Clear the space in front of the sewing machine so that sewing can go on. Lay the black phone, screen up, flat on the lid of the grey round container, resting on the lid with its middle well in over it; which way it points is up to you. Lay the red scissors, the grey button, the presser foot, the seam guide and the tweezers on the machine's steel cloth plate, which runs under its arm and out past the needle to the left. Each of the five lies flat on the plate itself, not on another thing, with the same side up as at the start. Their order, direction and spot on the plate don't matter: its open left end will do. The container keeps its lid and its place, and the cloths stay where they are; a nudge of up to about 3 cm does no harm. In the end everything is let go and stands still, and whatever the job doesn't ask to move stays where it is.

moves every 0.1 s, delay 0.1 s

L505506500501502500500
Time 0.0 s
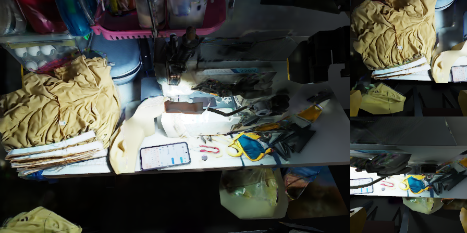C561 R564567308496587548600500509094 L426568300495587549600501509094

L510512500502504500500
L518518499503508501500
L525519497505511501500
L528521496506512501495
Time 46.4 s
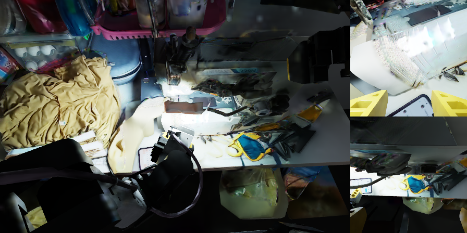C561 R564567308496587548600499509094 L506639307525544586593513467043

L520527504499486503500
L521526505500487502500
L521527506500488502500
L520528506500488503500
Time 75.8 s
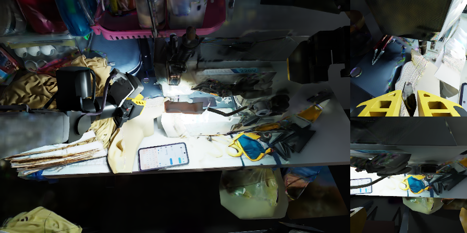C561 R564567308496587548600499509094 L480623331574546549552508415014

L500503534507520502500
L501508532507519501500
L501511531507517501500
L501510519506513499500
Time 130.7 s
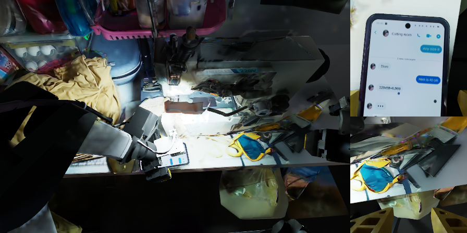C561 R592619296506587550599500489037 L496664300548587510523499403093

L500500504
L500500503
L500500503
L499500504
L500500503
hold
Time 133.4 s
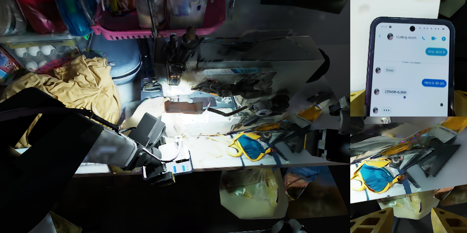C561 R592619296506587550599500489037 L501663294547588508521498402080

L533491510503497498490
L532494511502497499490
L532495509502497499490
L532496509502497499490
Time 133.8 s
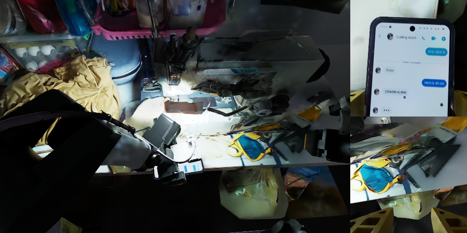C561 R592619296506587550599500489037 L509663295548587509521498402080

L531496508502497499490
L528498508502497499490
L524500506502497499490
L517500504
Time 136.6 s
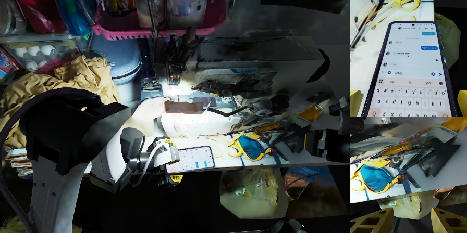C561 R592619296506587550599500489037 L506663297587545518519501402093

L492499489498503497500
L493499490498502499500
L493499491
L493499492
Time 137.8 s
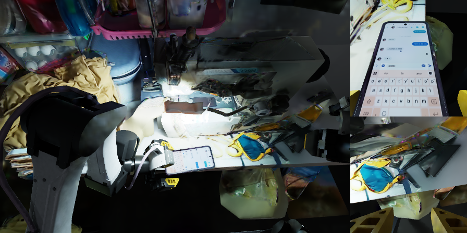C561 R592619296506587550599500489037 L504663294590542515516500401093

L500499502
hold
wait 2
L496500503
L492500506
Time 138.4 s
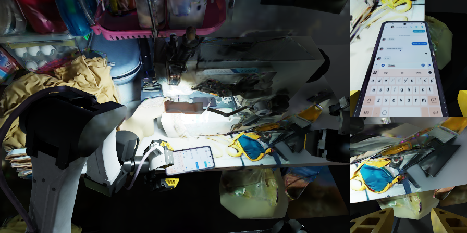C561 R592619296506587550599500489037 L504662294589542514516499401093

L493500506
L496500506
L499500505502500500460
L500500505502500500460
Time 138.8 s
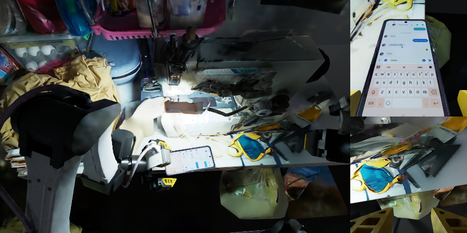C561 R592619296506587550599500489037 L502662294590542514516497401086

L501500505502500500460
L501500505502500500460
L501500505502500500460
L501497505
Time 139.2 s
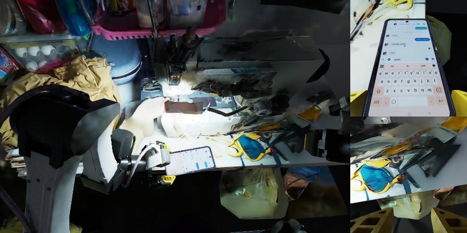C561 R592619296506587550599500489037 L502662294590542514516498401080

L501494505502500498490
L501488504502499497490
L501483504502499496490
L501476503502500496490
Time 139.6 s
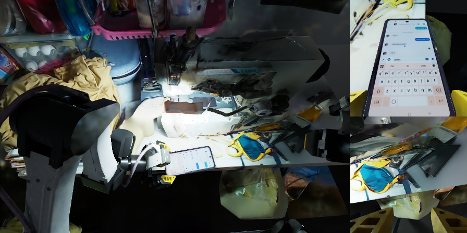C561 R592619296506587550599500489037 L502662295589542514517497401080

L502470502503501495490
L504473501503502494490
L504481499502502495490
L503488496500502496490
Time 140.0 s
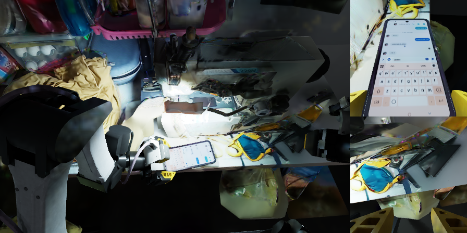C561 R592619296506587550599500489037 L501657297590541517519499402080

L503489495501503496490
L503488496501503496490
L503488497501503496490
L503489497501503496490
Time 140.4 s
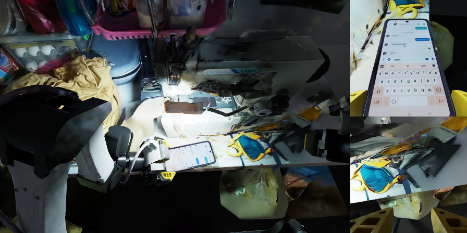C561 R592619296506587550599500489037 L501657296590541516518499402080

L503492498501502497490
L502496498
L501498499
hold
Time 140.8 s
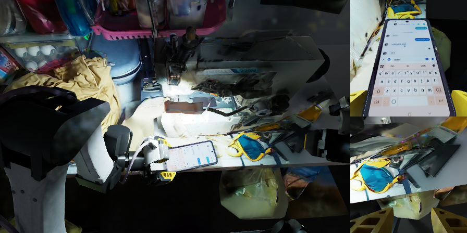C561 R592619296506587550599500489037 L502655295591538515517499401080

hold
hold
hold
hold
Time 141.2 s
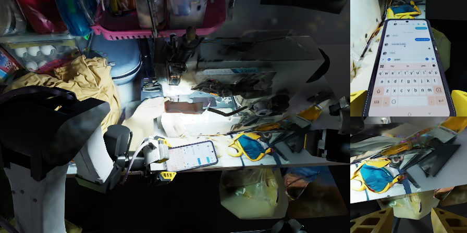C561 R592619296506587550599500489037 L502654295591538515516499401080

L499495500
L499489500
L494482498501499499490
L489479497501498497490
L479477495501496496490
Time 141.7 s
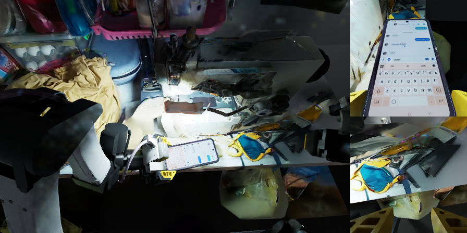C561 R592619296506587550599500489037 L501649295592536516517501401080

L474474493500496495490
L464469495501493495490
L458465498503490494490
L458470505505488496490
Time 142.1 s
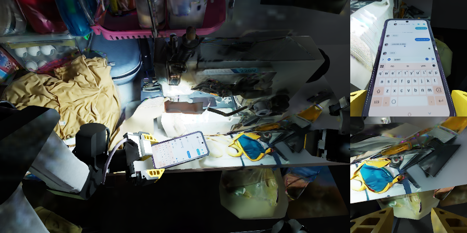C561 R592619296506587550599500489037 L491639295591532525527500404080

L462478509504488498490
L472488508502491500490
L474492512502490501490
L473494517501488502490
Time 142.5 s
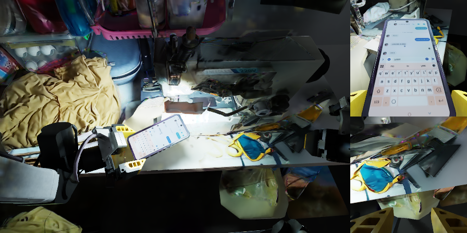C561 R592619296506587550599500489037 L478631298587528540541503409080

L471496523500484502490
L471497528499482503490
L471499534498480503490
L471498539498478503490
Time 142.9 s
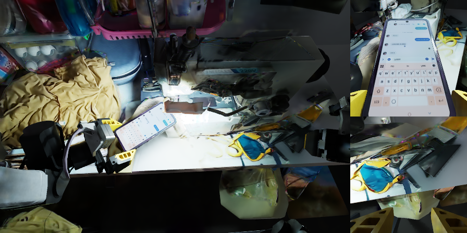C561 R592619296506587550599500489037 L470629304580528553554505416080

L471498544498477503490
L471499547497476502490
L472503549496475502490
L473506550495474502490
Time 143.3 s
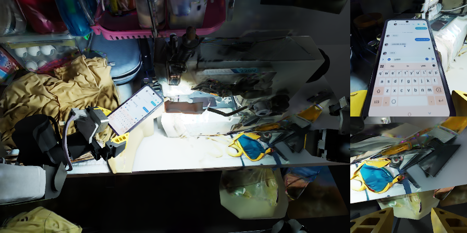C561 R592619296506587550599500489037 L463626314568528568569508428080

L476507551495474502490
L479506552496474502490
L482507552497474502490
L482508552498474502490
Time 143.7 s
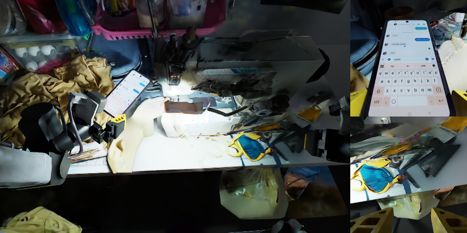C561 R592619296506587550599500489037 L458626327552531580582507444080

L483509552498474502490
L483510552498474502490
L485509553498474502490
L486510552498474503490
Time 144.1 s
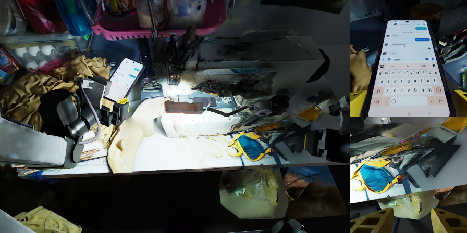C561 R592619296506587550599500489037 L456628342533533588592507463080

L487511551498474503490
L487513549498475503490
L488514547498476503490
L489513544498478503490
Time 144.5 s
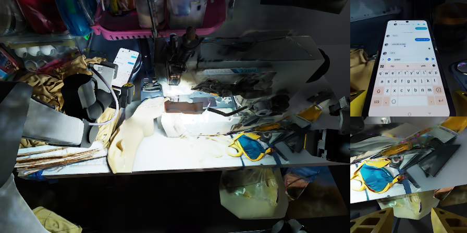C561 R592619296506587550599500489037 L456630354519536592597507477080

L490510532499482503490
L491508528500485502490
L493508526500488502490
L494508523500490502490
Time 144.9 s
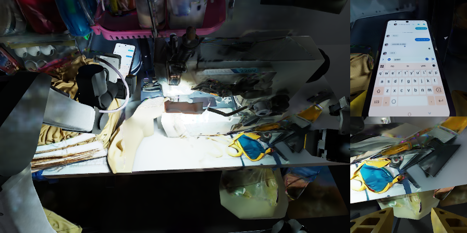C561 R592619296506587550599500489037 L455632363508537593599508489080

L496508520500492503490
L497508519500493503490
L498508519500493503490
L498509517500494502490
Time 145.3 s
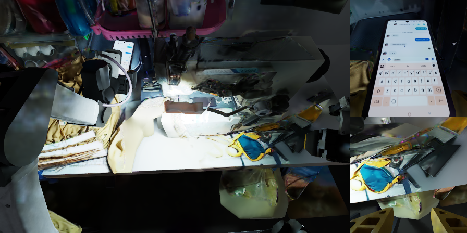C561 R592619296506587550599500489037 L454633368504537593599508492080

L499510516499494502490
L499510514499495502490
L499510514499495502490
L500510515499495502490
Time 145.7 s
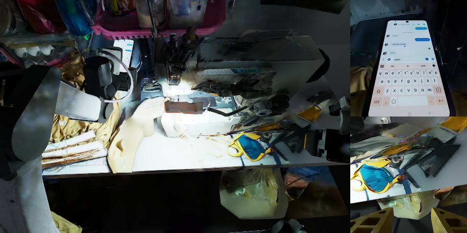C561 R592619296506587550599500489037 L454633371503537593599508493080

L500509513500495502490
L499507510500495503490
L498506508500495503490
L498506508500495503490
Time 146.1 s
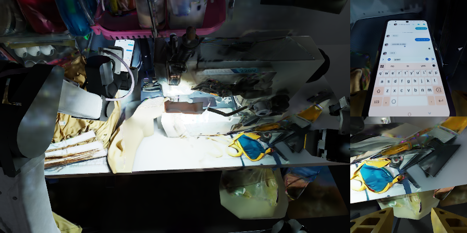C561 R592619296506587550599500489037 L455634372503537593599508493080

L498505508500495503490
L498506508500495503490
L498505506500496502490
L497504503500497502490
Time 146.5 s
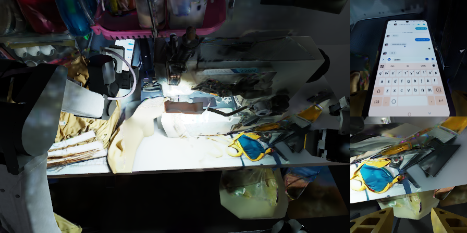C561 R592619296506587550599500489037 L455635373501537593599509495080

L497502502
L497502501
L498501500
hold
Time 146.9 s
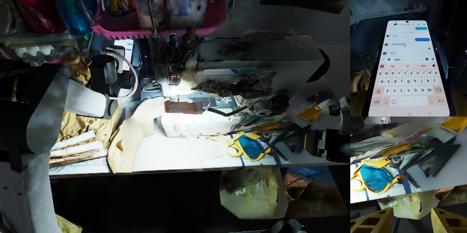C561 R592619296506587550599500489037 L455636374499537593599510497080

hold
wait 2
L500501500500500500514
L500501500500500500510
L500501500500500500508
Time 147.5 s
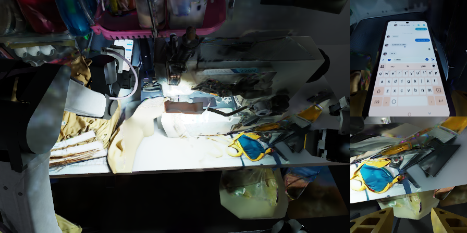C561 R592619296506587550599500489037 L454635374499536593599510497085

L500505497
L500505497
L500505497
L499503489
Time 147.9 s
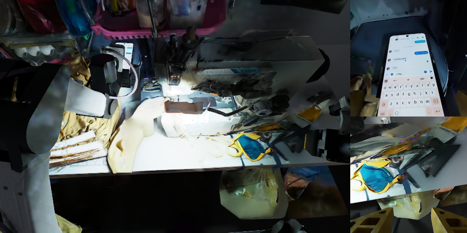C561 R592619296506587550599500489037 L454634375499535593599510498089

L498501481
L497500474497500500500
L497496474497500499500
L498496476497500499500
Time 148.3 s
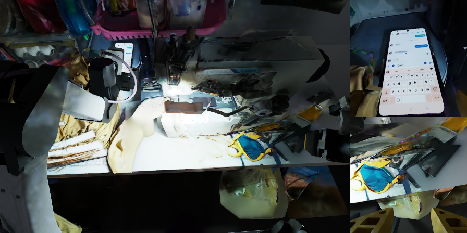C561 R592619296506587550599500489037 L454635371499537593599510497089

L498496482
L499496484
L499495484498500499500
L499494484
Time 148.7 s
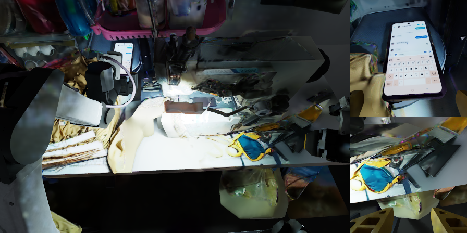C561 R592619296506587550599500489037 L453635366498539592599510497089

L499492485
L499490486500500498500
L500491488
L500489492501500498460
